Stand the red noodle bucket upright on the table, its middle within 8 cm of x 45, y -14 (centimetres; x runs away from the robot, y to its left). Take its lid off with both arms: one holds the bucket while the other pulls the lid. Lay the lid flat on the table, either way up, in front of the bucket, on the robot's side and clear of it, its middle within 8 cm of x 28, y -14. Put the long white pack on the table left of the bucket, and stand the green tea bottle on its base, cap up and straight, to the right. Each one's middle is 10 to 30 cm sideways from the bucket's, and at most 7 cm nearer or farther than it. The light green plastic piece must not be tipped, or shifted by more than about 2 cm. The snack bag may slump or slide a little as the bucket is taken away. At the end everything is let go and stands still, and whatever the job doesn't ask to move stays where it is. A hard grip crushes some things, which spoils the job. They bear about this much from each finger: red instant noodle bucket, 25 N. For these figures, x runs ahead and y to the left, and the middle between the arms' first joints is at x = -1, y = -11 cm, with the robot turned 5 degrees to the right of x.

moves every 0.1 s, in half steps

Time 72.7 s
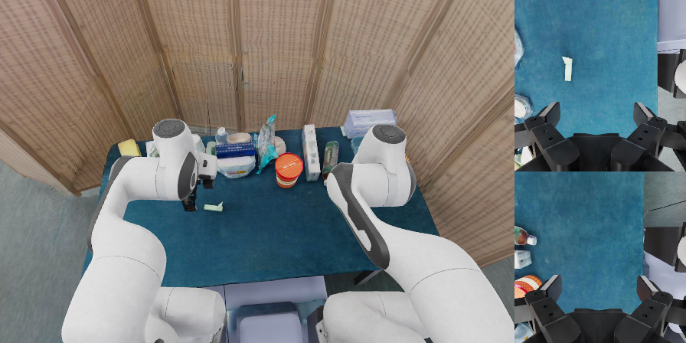C558 R573709355501600501502501400085e574626235 L452709358500600501498501400085e449625239

R493506509500500500460
R486514519500498500460
R472526538498498500460
R466532547498498500460
R463532553498498500460
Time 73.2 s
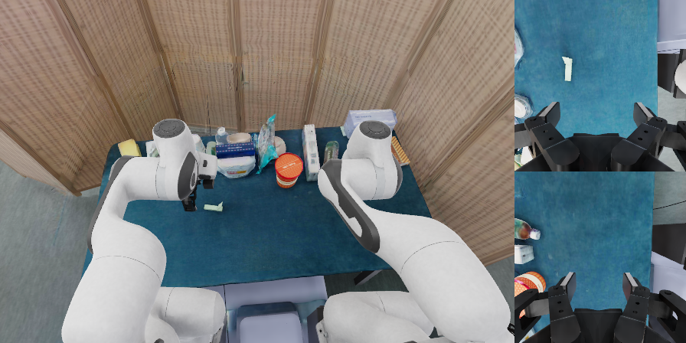C558 R568714362502600500504500400050e574622245 L452709358500600501498501400085e449625239

R465532549498498502463
R468532547498496502472
R465532549498496500481
R465532549498498500490
R465532549498498500500
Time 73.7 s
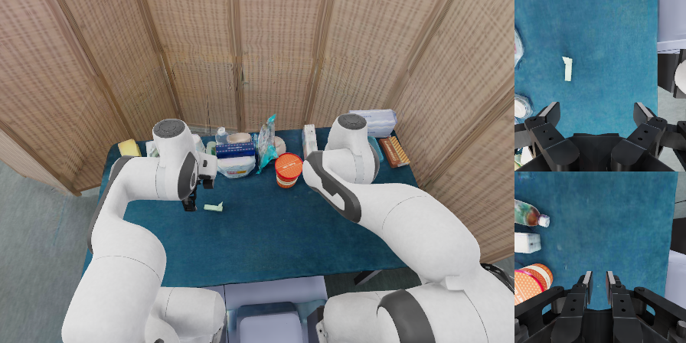C558 R560722373501600499507499400017e573618262 L452709358500600501498501400085e449625239

R467532549
R465532549498498500500
R463532549498496500500
R465532549
R467532549498498500500
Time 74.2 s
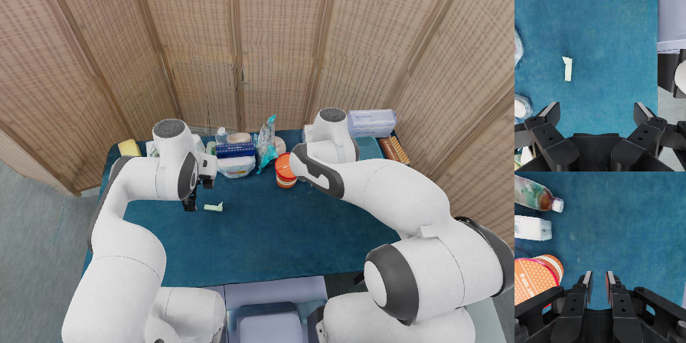C558 R550731386501600497510497401017e571618281 L452709358500600501498501400085e449625239

R467532549
R467532551498496500500
R467534551
R468530543498496500500
R474524538
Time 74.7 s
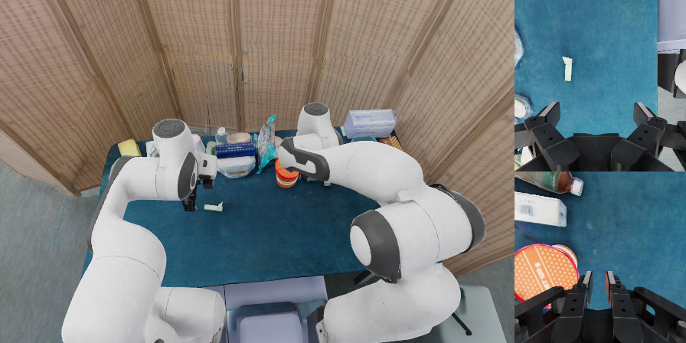C558 R543739397501600496513496401017e569621296 L452709358500600501498501400085e449625239

R481518530
R490512517
R491510515
R489510513
R488512517500498500500
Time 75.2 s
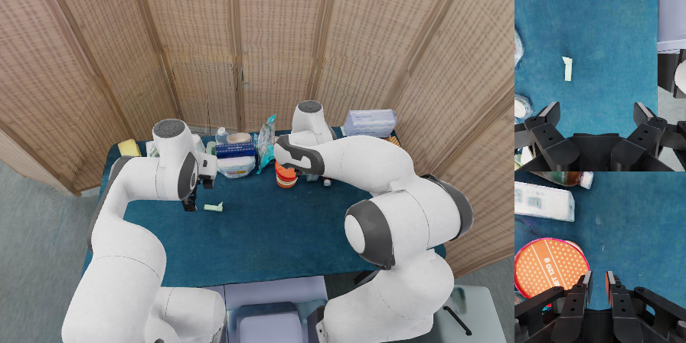C558 R539741402501600495513495401017e568623302 L452709358500600501498501400085e449625239

R491512515
R493510513
R493508513
R491510511
R493508511
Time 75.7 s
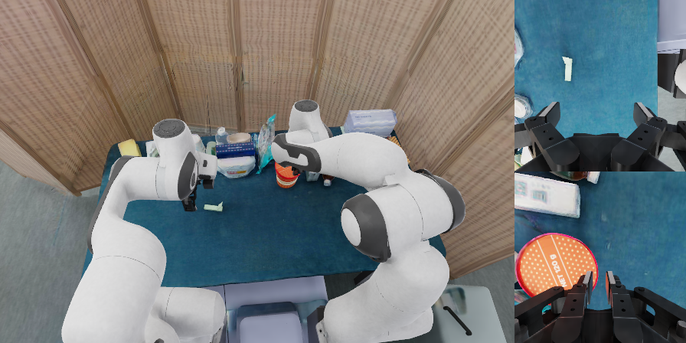C558 R537744405500600495514495401017e567625306 L452709358500600501498501400085e449625239

R497504506
hold
hold
hold
R498512500
R496524498
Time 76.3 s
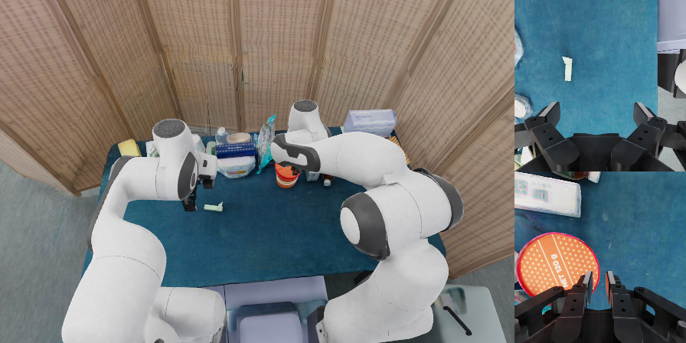C558 R537744405501600495514495401017e567625307 L452709358500600501498501400085e449625239

R492534497
R494530499
R496522502
R498516502
R498512500
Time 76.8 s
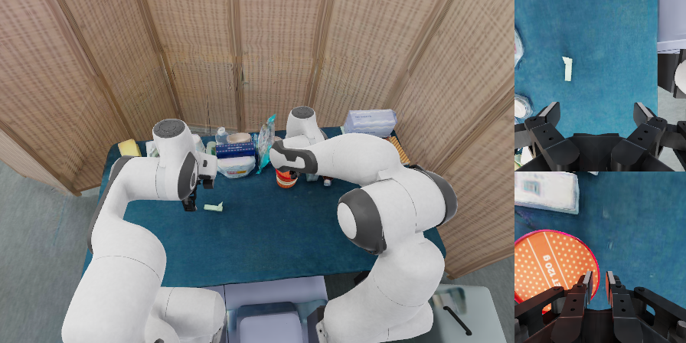C558 R536751405501600495514495401017e566627310 L452709358500600501498501400085e449625239

R498512500
R498512500
R500516502
R500516502
R500508502
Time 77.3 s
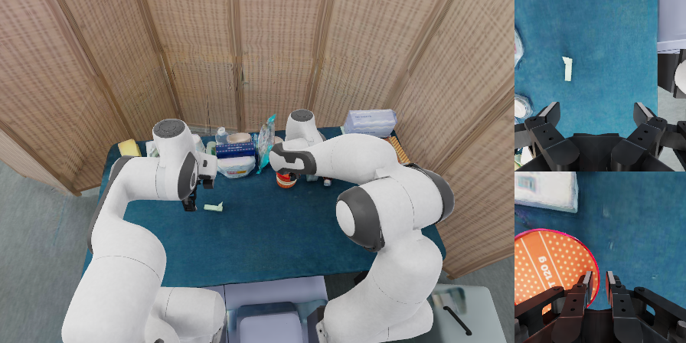C558 R535754404501600495514495401017e566628312 L452709358500600501498501400085e449625239

hold
R500502500498498500483
R500502500498498500483
R500502500498500500487
R500502500500500500495
